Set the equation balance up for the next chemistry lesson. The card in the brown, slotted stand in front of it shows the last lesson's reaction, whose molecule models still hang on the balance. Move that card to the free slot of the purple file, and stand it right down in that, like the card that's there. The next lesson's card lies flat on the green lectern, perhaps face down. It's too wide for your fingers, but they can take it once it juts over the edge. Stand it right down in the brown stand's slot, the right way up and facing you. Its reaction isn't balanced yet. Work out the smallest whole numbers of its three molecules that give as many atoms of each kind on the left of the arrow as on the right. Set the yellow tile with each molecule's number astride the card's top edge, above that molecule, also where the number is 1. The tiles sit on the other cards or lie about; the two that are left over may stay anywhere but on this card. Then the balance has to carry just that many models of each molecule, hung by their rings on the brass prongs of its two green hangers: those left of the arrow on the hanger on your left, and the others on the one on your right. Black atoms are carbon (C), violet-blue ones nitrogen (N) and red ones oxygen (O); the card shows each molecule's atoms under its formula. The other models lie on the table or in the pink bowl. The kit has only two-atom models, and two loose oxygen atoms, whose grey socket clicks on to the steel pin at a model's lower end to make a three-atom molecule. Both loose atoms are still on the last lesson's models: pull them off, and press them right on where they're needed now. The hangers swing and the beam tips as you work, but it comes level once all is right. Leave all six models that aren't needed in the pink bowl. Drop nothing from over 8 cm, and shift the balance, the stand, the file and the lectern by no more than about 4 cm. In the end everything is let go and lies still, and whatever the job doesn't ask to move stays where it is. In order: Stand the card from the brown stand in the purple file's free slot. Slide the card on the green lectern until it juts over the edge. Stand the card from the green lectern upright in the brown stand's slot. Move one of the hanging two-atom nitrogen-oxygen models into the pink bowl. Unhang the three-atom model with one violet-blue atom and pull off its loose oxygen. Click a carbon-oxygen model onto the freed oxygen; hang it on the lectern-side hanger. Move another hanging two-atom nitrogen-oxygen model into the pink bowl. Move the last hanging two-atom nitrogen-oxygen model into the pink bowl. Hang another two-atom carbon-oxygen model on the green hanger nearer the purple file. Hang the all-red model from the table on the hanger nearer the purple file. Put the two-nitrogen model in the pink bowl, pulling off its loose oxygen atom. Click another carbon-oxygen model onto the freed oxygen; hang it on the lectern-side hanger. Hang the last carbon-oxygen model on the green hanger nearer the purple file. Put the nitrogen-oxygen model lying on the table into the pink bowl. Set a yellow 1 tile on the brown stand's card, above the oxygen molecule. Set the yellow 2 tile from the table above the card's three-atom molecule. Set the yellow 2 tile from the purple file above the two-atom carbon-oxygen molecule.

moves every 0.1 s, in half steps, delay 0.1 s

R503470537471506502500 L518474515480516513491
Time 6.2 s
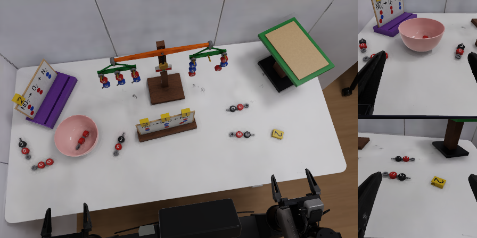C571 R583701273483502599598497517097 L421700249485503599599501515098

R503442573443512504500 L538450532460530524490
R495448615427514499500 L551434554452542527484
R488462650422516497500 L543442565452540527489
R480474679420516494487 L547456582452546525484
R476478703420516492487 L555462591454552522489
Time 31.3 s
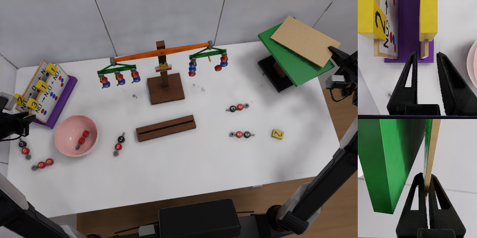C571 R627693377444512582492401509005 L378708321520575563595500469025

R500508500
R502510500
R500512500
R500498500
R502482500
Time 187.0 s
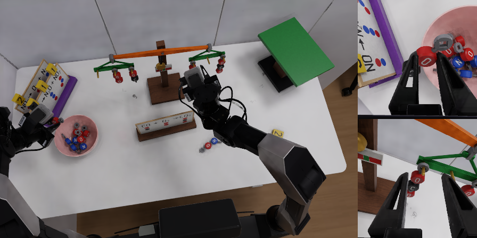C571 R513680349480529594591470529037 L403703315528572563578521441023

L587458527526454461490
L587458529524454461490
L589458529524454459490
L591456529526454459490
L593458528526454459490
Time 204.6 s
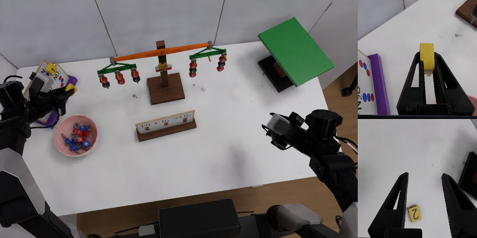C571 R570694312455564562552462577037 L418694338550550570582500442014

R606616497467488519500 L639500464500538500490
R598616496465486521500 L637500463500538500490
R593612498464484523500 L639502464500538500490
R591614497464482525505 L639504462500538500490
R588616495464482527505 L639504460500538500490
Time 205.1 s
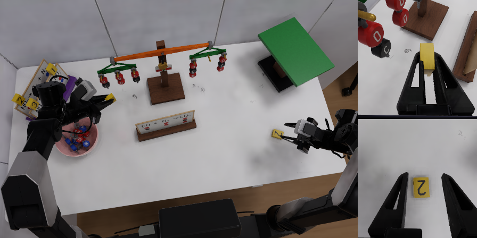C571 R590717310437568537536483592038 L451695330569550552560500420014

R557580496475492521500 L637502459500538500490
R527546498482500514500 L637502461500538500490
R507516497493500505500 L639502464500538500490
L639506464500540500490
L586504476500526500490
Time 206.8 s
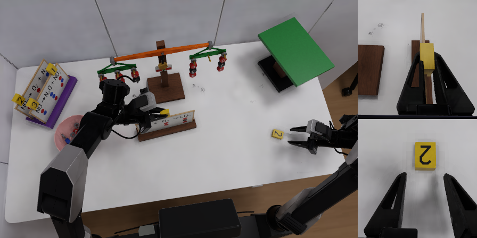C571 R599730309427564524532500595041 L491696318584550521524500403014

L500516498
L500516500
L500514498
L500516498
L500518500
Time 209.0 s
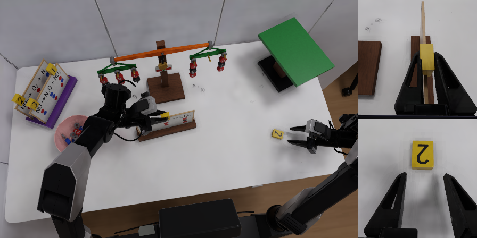C571 R599732311428565525532499595041 L491702318584550521524500403023

R456532508 L447470486
R473518502 L419460490498484500500
R486506498 L408456497500472500500
R494500499498500502460 L388466504502448500500
R496500499498500502460 L375476512502428500500
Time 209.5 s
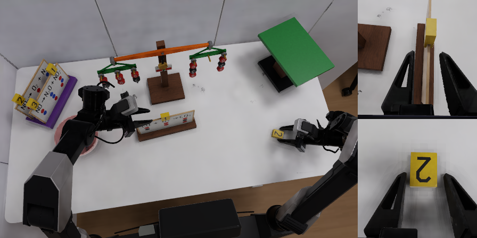C571 R593736312429566524531499595034 L476696317580551532537500407032

R496500497500500502472 L369480509502424500500
R496500497500500502473 L371480509502424500500
R498500500500500502473 L371482511502424500500
L373482512502424500500
R498480500 L373482512502424500500
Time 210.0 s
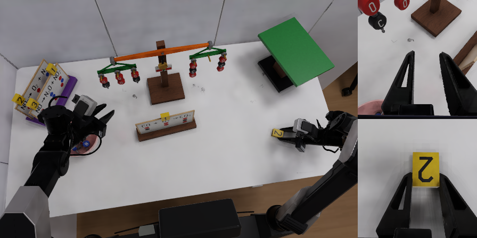C571 R593736312429566524531499595027 L444691321543551575587500450032

R498460498 L373480510502424500500
R498448502 L373482510500424498500
R499444504 L375480512500424498500
R500462502 L377482514502424500500
R500482502 L381490515500426500500
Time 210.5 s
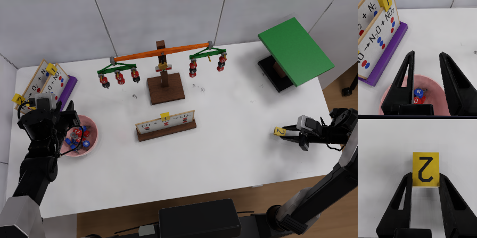C571 R592728312428565523531501595027 L412686324485549586599500517032

R500494500 L389504514498426500500
L394508517498424500500
L410526519498426500506
L420538521498426500506
L432556522498426500508
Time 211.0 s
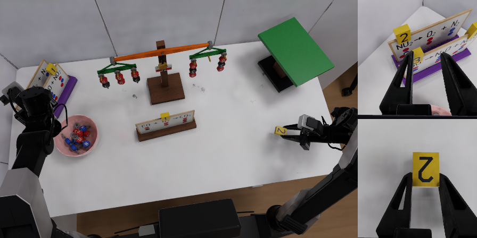C571 R592727312428565523531501595027 L385688327434549557565499576036

L440562526498426500505
L467544519496460499500
L490520515494490501500
L500496502
L502490502
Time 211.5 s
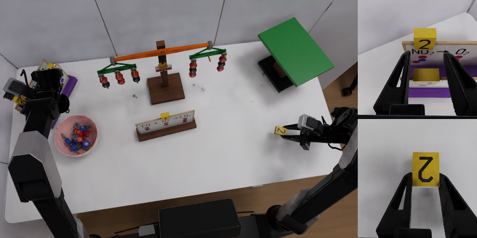C571 R592727312428565523531501595027 L375698330418550526531501595041

hold
hold
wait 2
R475498504513482480490
R452496509526464457490
R432488512534452446490
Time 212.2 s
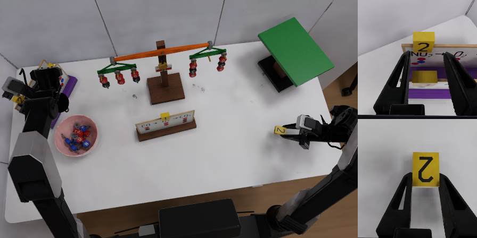C571 R591728313432570522525493597027 L375697330418550526531500595041

R428482512536448447490
R426482509536448449490
R426484509536448449490
R424486509536448449490
R424486509536448451490
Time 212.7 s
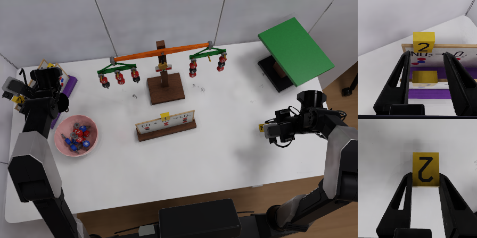C571 R577726317462590523475466591027 L375697330417550526531500595041

R422488507534448450490
R424490507534448450490
R422490507532446450490
R422492507532448450490
R422494507532448450490
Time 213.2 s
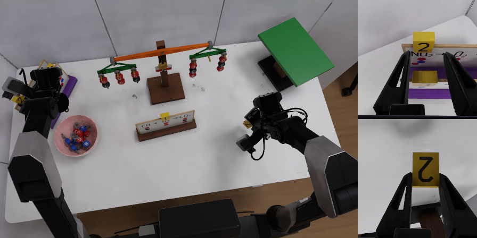C571 R563722321492591541426467559027 L375697330417550526531500595041

R422494507532448450490
R424502505528450447490
R426506505528452449490
R445536500517468466490
R466564495509482481490
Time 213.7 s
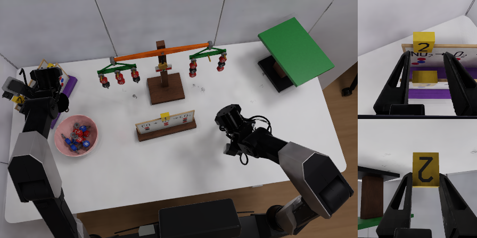C571 R547719325507575565402493518027 L375697330417550526531500595041

R489568492500492488490
R499556494497498493490
R501532496498500498515
R503516496498500498515
R502508498498500498513
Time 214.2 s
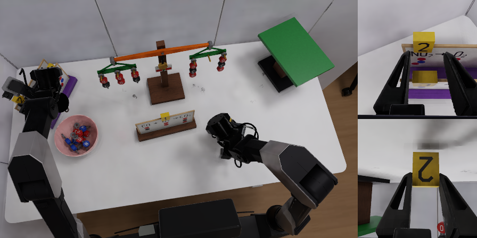C571 R544729324508573567401499513034 L375697330417550526531500595041

R500506498
R500504498
R502504498
R502506498
R499482478
R496458457
R491446450494506513500
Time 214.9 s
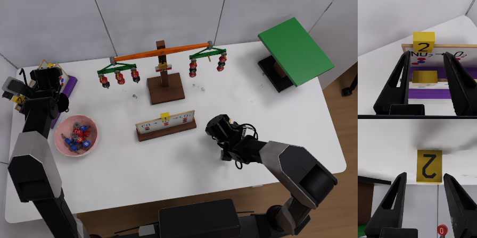C571 R545729321510575565401502513041 L375697330417550526531500595041

R486442456488512527500
R494462471474522541500
R499478482464530551500
R509486493460538553500
R513490496460538553500
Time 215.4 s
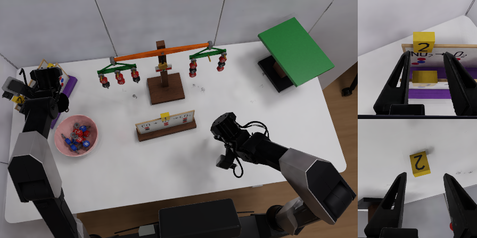C571 R542721311493588546408477531041 L375697330417550526531500595041

R513492496460538553500
R515492496460538553500
R516494500458538552500
R520498503458538550500
R525508512456540550500
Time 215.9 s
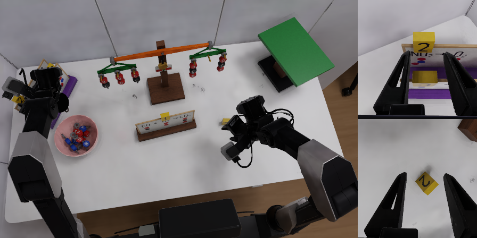C571 R542718308457588519439457566041 L375697330417550526531500595041

R526516516456538550500
R530528527454538550500
R534536531452538550500
R538546544450538549493
R539552548448538551493
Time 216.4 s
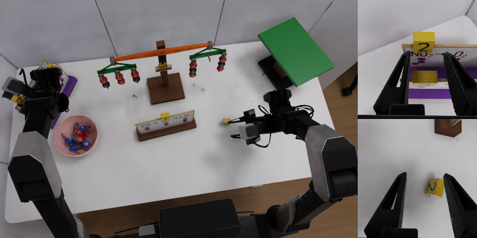C571 R545719313423564507481467592040 L375697330417550526531500595041

R541558552448538551493
R541560550448536551500
R530548531467522530500
R517536509485510508500
R506516499494502499500
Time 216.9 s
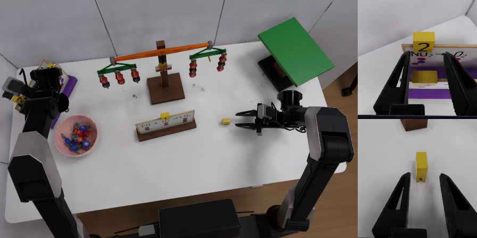C571 R552727323407534512512498599032 L375697330417550526531500595041

R502504498
R500504498
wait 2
R500504500
R500504498
hold
R475514502502496498500
R453526505504492499500
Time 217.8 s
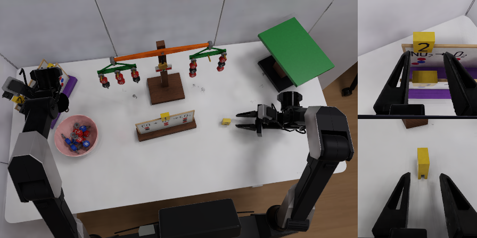C571 R552728323407534512512499599032 L375697330417550526531500595041

R441528500502490498500
R446528494498494498500
R469518493
R487512492
R497508495498500500468
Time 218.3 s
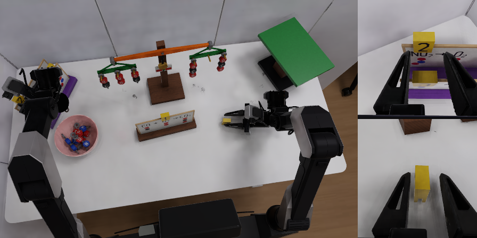C571 R542731325407535509508494600032 L375697330417550526531500595041

R501506496496500499468
R500506498496500499482
R500506498498500500487
R500506500498500500487
R500506498498500500487
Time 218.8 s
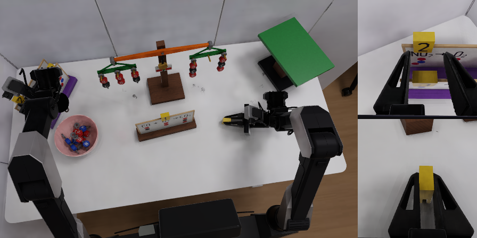C571 R542731324406534509508496600014 L375697330417550526531500595041

R500486500
R502466500
R502452500
R501442504
R500460502
R500480502
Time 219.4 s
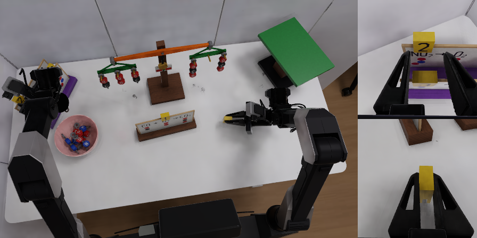C571 R542725324407535508508498600014 L375697330417550526531500595041

R500496500
hold
hold
R468464487498492500490
R437428475498482500490
R411398475502472502490
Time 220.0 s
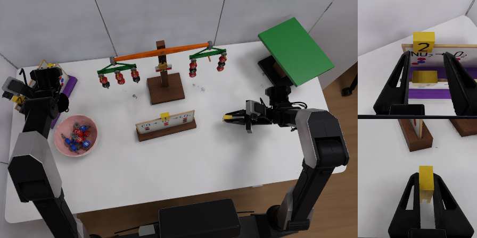C571 R539720323406535505505499600014 L375697330417550526531500595041

R404392480502468502490
R398402489502468502490
R393414498502468502490
R382446507500474502490
R371480513496482499490
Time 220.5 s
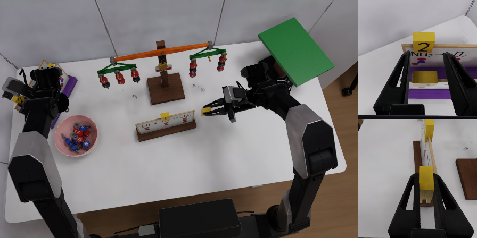C571 R517695321407533484482497598014 L375697330417550526531500595041

R414504506496488499490
R462512500500492500490
R494512501
R500506502
hold
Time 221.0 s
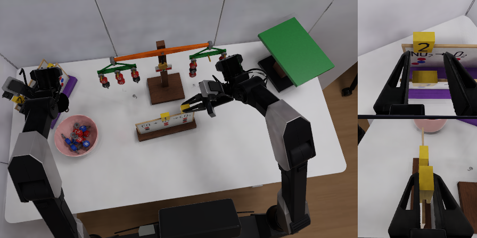C571 R503694321409533477475499597014 L375697330417550526531500595041

hold
R500508502
R502514502
R502512500
R502516502
R502518502
R504516503
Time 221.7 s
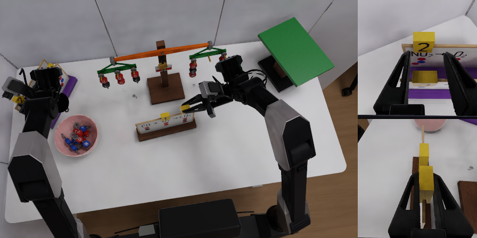C571 R503695321409533477475499597014 L375697330417550526531500595041

R504516503
R502518502
R502516502
R502516502
R502516502
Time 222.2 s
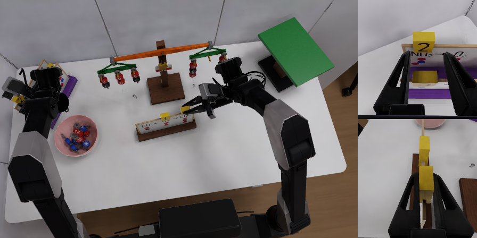C571 R504698321409533477475499597014 L375697330417550526531500595041

R502516502
R502518502
R502518502
R502516500
R502510500
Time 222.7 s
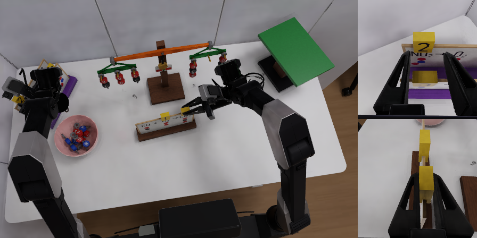C571 R504701322409533477475499597014 L375697330417550526531500595041

R502506502
R502504502
R502504502
R502504502
R502504502
R502504502
R502504502
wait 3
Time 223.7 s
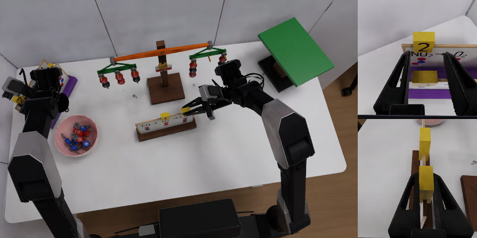C571 R504701322408533477475499597014 L375697330417550526531500595041

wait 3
R500502500498500500519 L481512503
R500502500498500500519 L464522509
R523494505498500500515 L458526508
R547480511 L460528508
R560470519 L479518505
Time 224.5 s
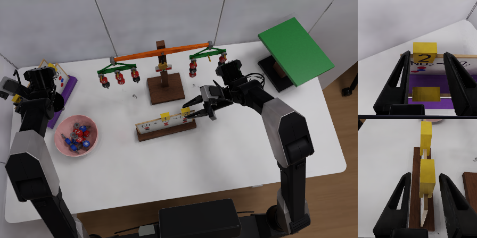C571 R506702322409534476474500597031 L370699332417549527531500595041

R564468521 L492510501
R578472503515510480500 L500504500500500498460
R593476487528518458500 L500502502500500498460
R600458468536518451500 L500500502500502500473
R599436462541516452500 L500500502500502500474
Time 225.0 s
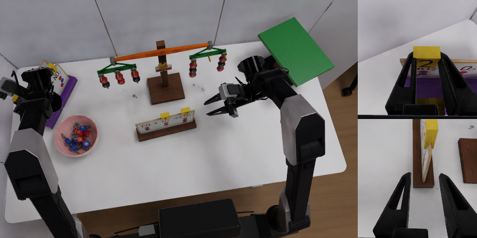C571 R525701323417554486480495598031 L368701332417550526531500595027

R599440462543516452500 L500500500502500500474
R599446460541516452500 L500502500500500500474
R599448458541516452500 L500486500
R597448458541516452500 L500468500
R557460470528508474500 L500454502
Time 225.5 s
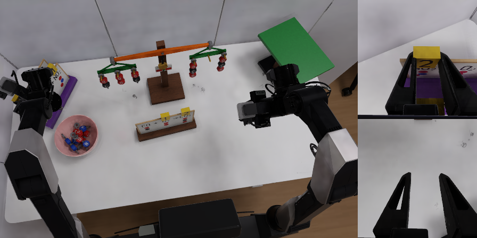C571 R550694317451586518486472595031 L368700332418550526531501595027

R515472480513502496500 L500450502
R499486492 L500470502
R499496496 L498488502
R499496496
R498496498
